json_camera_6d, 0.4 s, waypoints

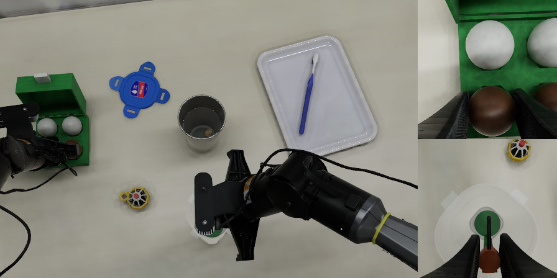R 18 118 747, -40 31 86, -6 -95 31, 16. L -325 23 918, -3 -3 100, 100 -9 3, 38. Camera 914, 0 -31 -95
{"right": {"position": [0.018, 0.118, 0.747], "rotation": [-0.913, -0.073, -0.400, -0.059, -0.949, 0.309], "gripper": 0.016}, "left": {"position": [-0.325, 0.023, 0.918], "rotation": [-0.088, -0.995, -0.036, 0.996, -0.089, 0.026], "gripper": 0.038}}

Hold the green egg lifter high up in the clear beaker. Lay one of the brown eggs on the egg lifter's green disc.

{"right": {"position": [0.019, 0.113, 0.723], "rotation": [-0.910, -0.085, -0.405, -0.048, -0.950, 0.309], "gripper": 0.011}, "left": {"position": [-0.322, 0.016, 0.892], "rotation": [-0.081, -0.996, -0.036, 0.996, -0.082, 0.023], "gripper": 0.032}}
